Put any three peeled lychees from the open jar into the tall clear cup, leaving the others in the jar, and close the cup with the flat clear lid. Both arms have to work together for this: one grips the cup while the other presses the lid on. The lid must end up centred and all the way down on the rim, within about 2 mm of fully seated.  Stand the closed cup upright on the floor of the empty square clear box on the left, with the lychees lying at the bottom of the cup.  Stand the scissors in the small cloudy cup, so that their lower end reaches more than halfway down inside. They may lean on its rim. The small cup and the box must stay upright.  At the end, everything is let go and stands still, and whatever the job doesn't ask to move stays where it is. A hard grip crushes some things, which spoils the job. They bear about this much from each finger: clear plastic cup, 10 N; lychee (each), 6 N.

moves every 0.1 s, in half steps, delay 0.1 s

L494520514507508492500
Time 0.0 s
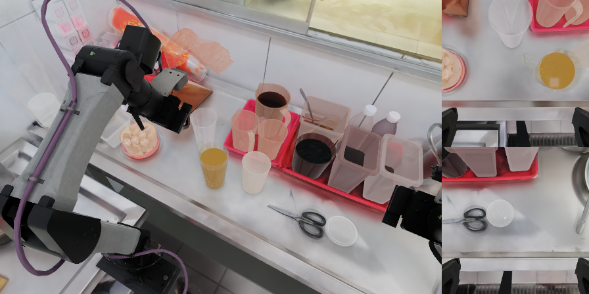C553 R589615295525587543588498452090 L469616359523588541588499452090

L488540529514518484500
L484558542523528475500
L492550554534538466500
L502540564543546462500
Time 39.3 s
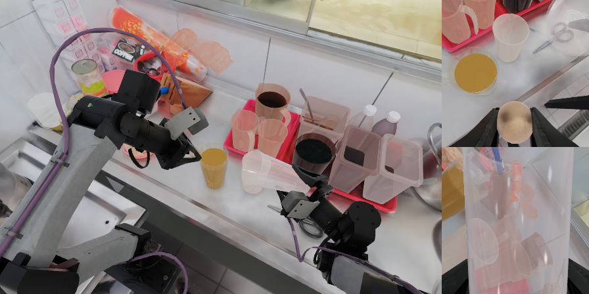C553 R538638332441501580544417533068 L487622336564574520543488410023

L597478483520552487500
L600476484520550487500
L574478495517536489500
L572490501514528488500
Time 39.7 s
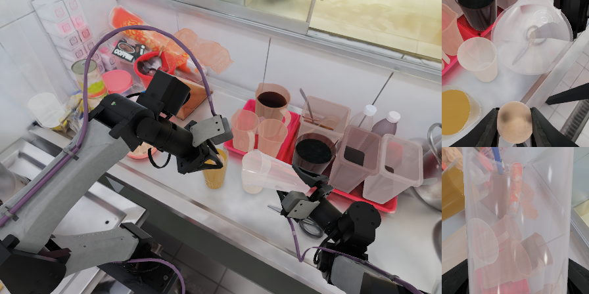C553 R538638332441501580544417533068 L500621330569572507517494402023

L574504504512522489500
L564506505509516491500
L557520511506508495500
L549532517
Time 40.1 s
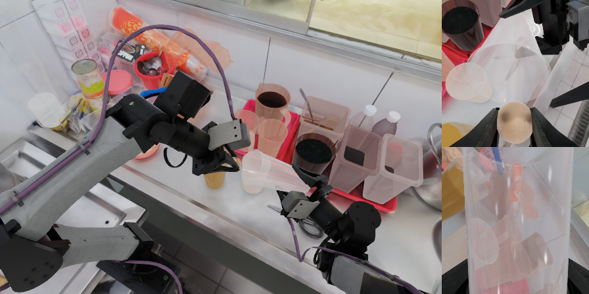C553 R538638332441501580544417533068 L508620328573569502504499400023

L539532518
L541532517
L539528518
L541530515
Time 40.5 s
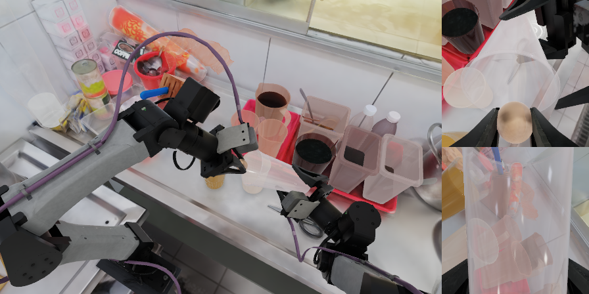C553 R538638332441501580544417533068 L512624329573569503504500400023

L534526514
L531524516
L530520514
L531524511
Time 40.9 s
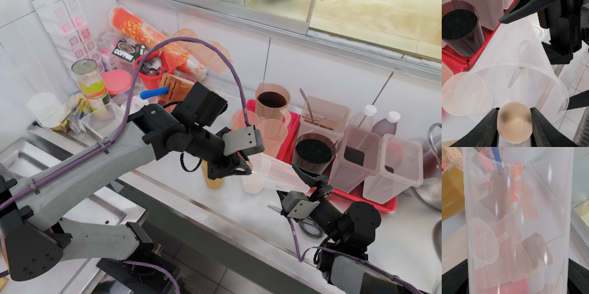C553 R538638332441501580544417533068 L516626330573568504505501400023

L530526509
L531526511
L528526510
L523520510
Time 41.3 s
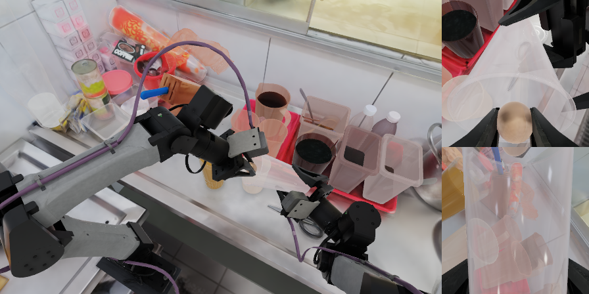C553 R538638332441501580544417533068 L518628330573568504505500400023

L519518510
L516514510
L515516508
L514516506
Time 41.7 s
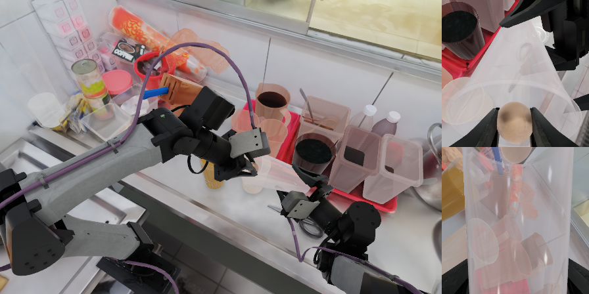C553 R538638332441501580544417533068 L518628330573568504505501400023

L514516506
L512514505
L509508504
L505500502
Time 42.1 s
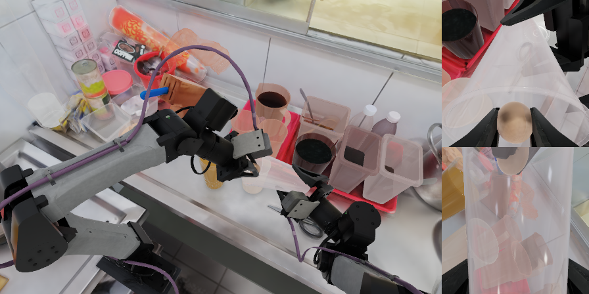C553 R538638332441501580544417533068 L520630331573569504505500400023

hold
hold
hold
hold
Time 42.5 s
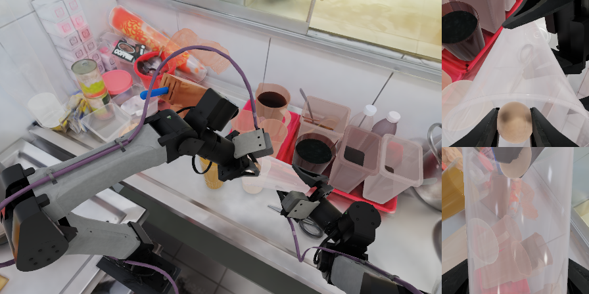C553 R538638332441501580544417533068 L520630331573568504505500400023

L499500498498502501507
L499500498498502501507
L499500498498502501505
hold
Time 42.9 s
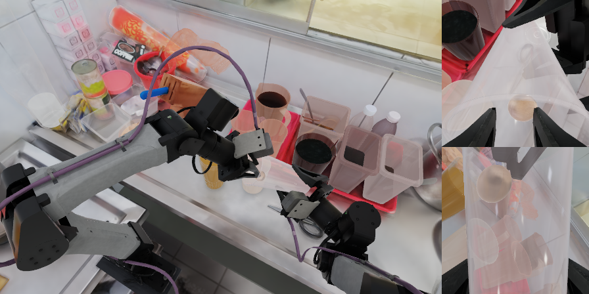C553 R538638332441501580544417533068 L521630331573568504505500400029

hold
hold
L476484497
L453470497
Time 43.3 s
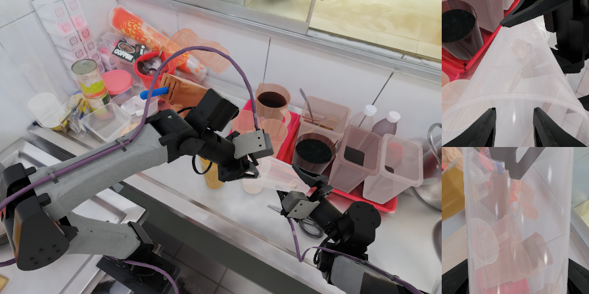C553 R538638332441501580544417533068 L520631331573568503505499400029

L430456500
L416444499504502498500
L412446492503504501500
L438466485501506502500
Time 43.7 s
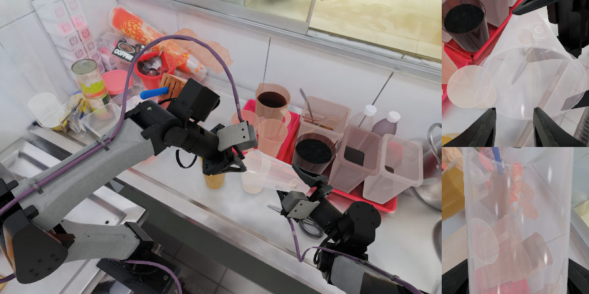C553 R538638332441501580544417533068 L509624333573568505508499400029

L438486494499508512500
L431500506497506520500
L418500525497504524500
L441504513497506520500
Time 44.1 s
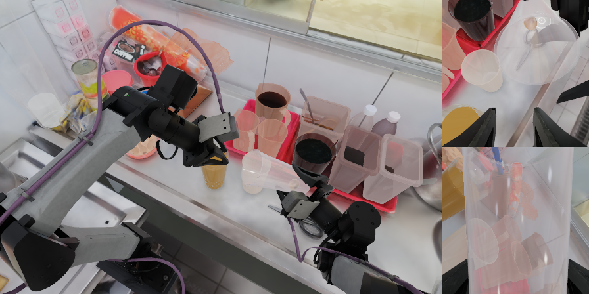C553 R538638332441501580544417533068 L500622336569572506509500400029

L442514510496508522500
L438518514495508525500
L423520533495504530500
L440516524499504523500
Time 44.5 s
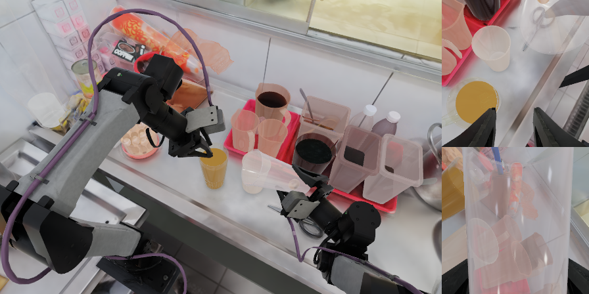C553 R538638332441501580544417533068 L490623342560580504509498400029

L439522521498504526500
L432522522499504528500
L422524536498502530500
L437522526498502526500
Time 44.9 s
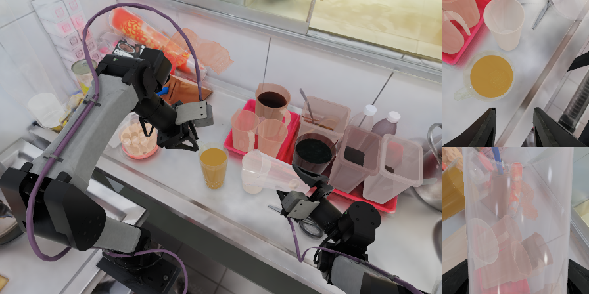C553 R538638332441501580544417533068 L482625347553585504509499400029

L440524522498504526500
L434524525498504526500
L421528539497502529500
L440524527496502522500
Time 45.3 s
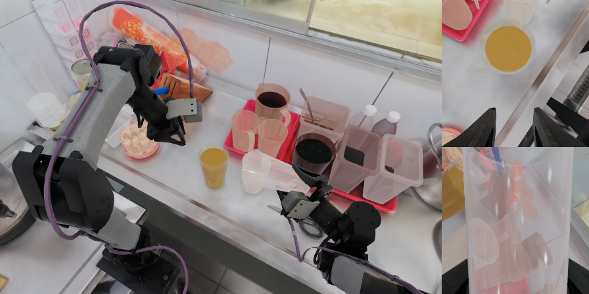C553 R538638332441501580544417533068 L474629354544590504510500400029

L441526526496502522500
L437526526496502522500
L424532540497500524500
L440526527496502518500
